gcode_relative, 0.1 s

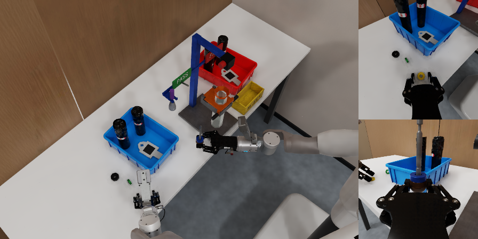R 535 102 79, 76 65 -1, 65 -76 0, 30. L 551 368 19, 58 -40 -71, -57 -82 0, 48. Camera 168 610 1183, 37 -40 -84, -73 -68 0

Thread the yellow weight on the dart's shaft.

T1 G91 G1 X0.0 Y0.0 Z0.0 A0.0 B0.0 C0.0 S0.0
T2 G91 G1 X0.7 Y-0.1 Z-0.2 A0.0 B0.0 C0.0 S48.4
